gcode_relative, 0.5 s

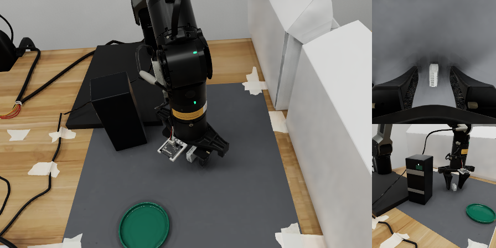R 356 95 19, -3 -1 -100, 59 81 -3, 46. Camera 642 126 450, -64 -8 -77, -2 100 -9

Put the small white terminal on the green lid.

G91 G1 X0.8 Y-0.2 Z2.6 A0.1 B-0.1 C0.0 S0.5
